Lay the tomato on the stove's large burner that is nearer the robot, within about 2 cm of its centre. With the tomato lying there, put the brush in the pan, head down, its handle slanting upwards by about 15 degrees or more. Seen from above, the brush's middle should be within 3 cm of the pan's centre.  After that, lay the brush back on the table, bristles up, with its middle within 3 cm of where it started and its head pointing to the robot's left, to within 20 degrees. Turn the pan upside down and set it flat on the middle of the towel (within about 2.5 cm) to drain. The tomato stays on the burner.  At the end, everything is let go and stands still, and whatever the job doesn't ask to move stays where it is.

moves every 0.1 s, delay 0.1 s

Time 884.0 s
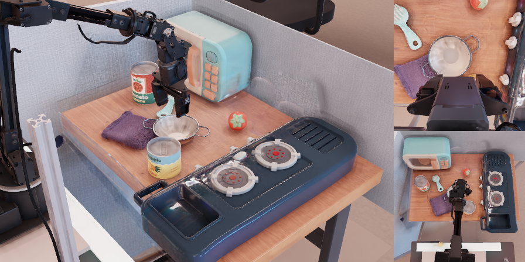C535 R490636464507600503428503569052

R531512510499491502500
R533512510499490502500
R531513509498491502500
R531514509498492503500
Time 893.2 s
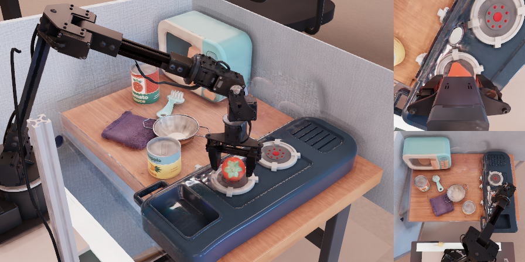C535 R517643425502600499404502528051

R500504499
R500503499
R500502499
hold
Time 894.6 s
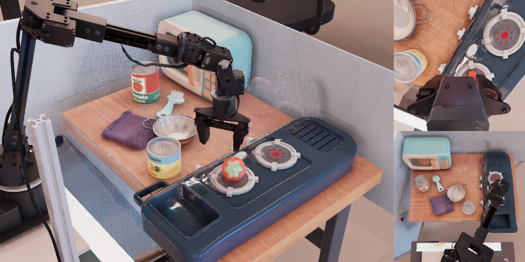C535 R512636436501600504405500531051

R490498526503498498500
R489498526503498497500
R487501532504500497500
R483502538505499497500
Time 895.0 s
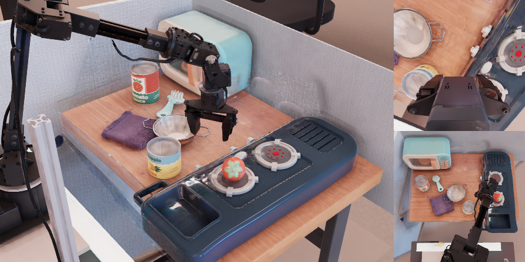C535 R507638446504600509405501532051

R488499527503498498500
R488499527503498498496
R487500532504500497496
R483502538505499497500
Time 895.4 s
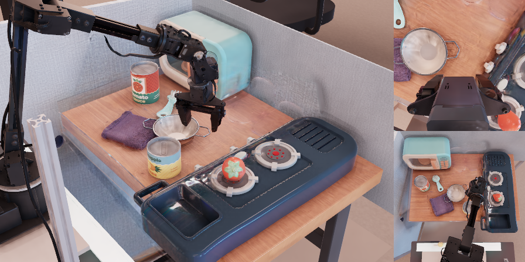C535 R503640457506599513405501532049

R487499527503497498500
R488499526503498498500
R486501532505500498500
R483502537505499498500
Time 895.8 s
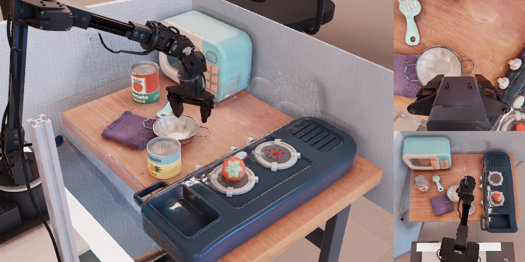C535 R499642467509598518406502533048

R486501526503498498500
R486502526503498498500
R485504531504499498500
R482505535504498499500
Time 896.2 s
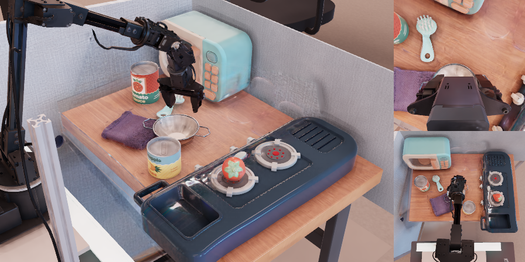C535 R494643478512596524406504534048

R485505525502498500500
R489504520502499499500
R490503520503499499500
R490503519
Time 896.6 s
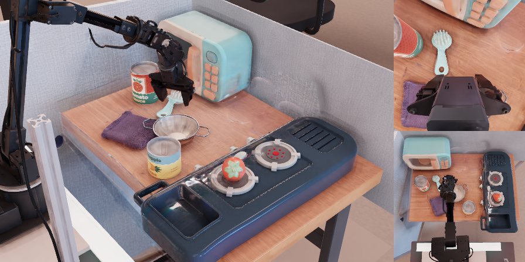C535 R490645487513595527406503534048

R491502517502499500500
R493501514
R494501511
R495500511502499499500
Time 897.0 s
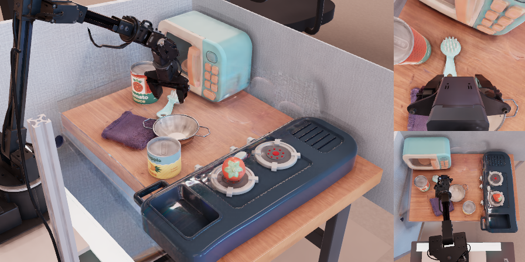C535 R487646491513595529406503533048

R495500511
R494500510
R494501510
R496500508
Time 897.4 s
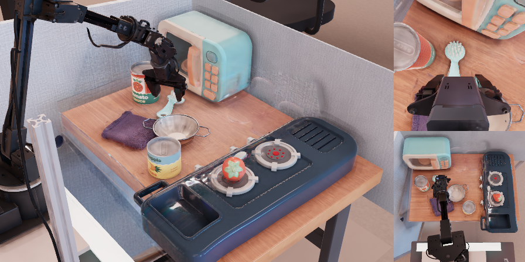C535 R486647494513594530406502534048

R498499505
R498499504
R498499504
R499498503
R499498503
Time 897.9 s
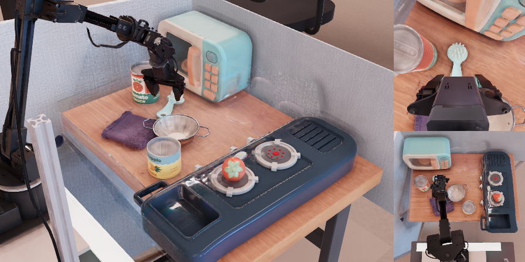C535 R485647495513594531406502533048

R499499503
hold
hold
hold
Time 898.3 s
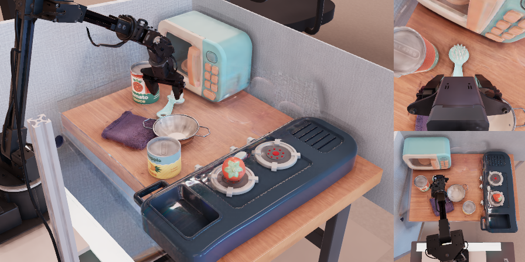C535 R485647496513594531406502533048

hold
R502511504
R503523508
R502529508
R501528507
R500518506
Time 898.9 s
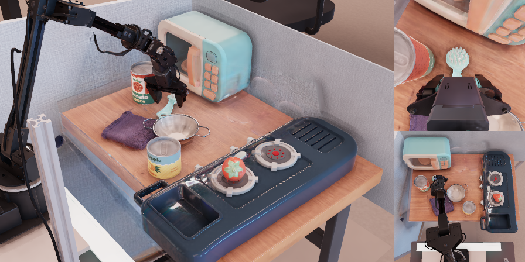C535 R486655499514594531406503533048

R500511503
R499504502501500500494
R499501501501501500494
R499500500500500500488
